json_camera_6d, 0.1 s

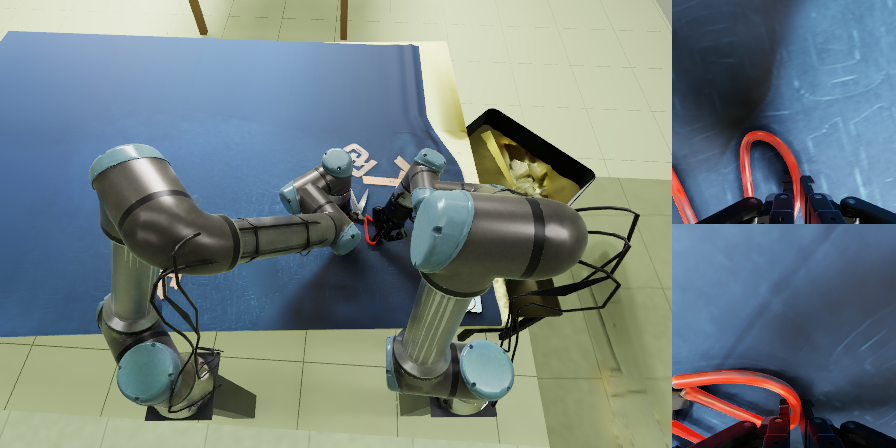R 128 47 1165, -37 68 63, 59 70 -40, 12. L 2 2 1190, -1 49 87, -94 -29 16, 9. Camera 1059, 0 -49 -87
{"right": {"position": [0.128, 0.047, 1.165], "rotation": [0.713, -0.227, 0.663, 0.594, 0.698, -0.400], "gripper": 0.012}, "left": {"position": [0.002, 0.002, 1.190], "rotation": [-0.331, 0.821, -0.465, -0.944, -0.291, 0.156], "gripper": 0.009}}

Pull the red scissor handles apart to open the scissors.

{"right": {"position": [0.132, 0.045, 1.166], "rotation": [0.694, -0.252, 0.675, 0.622, 0.682, -0.384], "gripper": 0.000}, "left": {"position": [-0.001, -0.001, 1.192], "rotation": [-0.363, 0.813, -0.455, -0.932, -0.317, 0.178], "gripper": 0.000}}
